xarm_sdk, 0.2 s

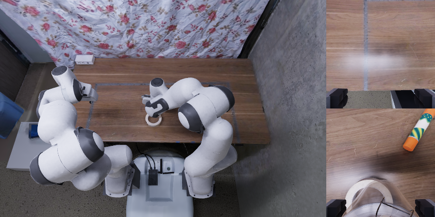R 400 13 120, 0 1 -100, -13 -99 -1, 78. L 341 442 287, -1 -1 -100, -2 -100 1, 78. Camera -198 -36 1257, 46 1 -89, 1 -100 -1
right.set_servo_cartesian([399.8, 12.9, 119.6, -179.6, -0.1, -7.4])
right.set_gripper_position(849)
left.set_servo_cartesian([340.7, 442.0, 287.1, 179.6, 0.8, -1.2])
left.set_gripper_position(850)

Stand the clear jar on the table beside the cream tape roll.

right.set_servo_cartesian([384.8, 71.5, 118.9, -180.0, 0.0, -4.5])
right.set_gripper_position(796)
left.set_servo_cartesian([340.9, 441.8, 286.9, 179.7, 0.9, -1.3])
